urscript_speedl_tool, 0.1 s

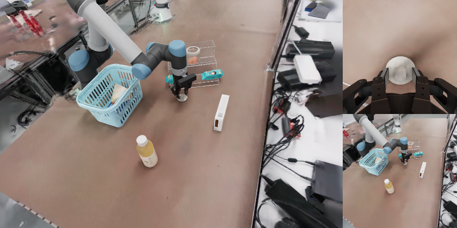R -21 723 753, 1 100 0, -86 0 -50, 40. Camera 759, -9 76 65, 99 11 0

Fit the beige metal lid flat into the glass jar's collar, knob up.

speedl(in_tool([-0.001, -0.002, -0.004, 0.00, 0.00, 0.00]), a=5)
rq_move(239)
